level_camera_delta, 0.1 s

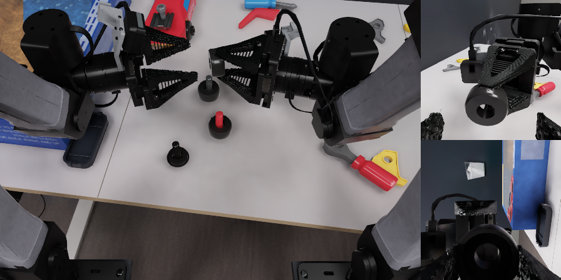R 16 398 395, -96 3 29, 2 100 -4, 44. L -42 379 384, 98 0 21, 21 0 -98, 71. Camera 555, -1 85 53, 100 1 0

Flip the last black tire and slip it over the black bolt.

R491483495507493502456 L500500500500500500501
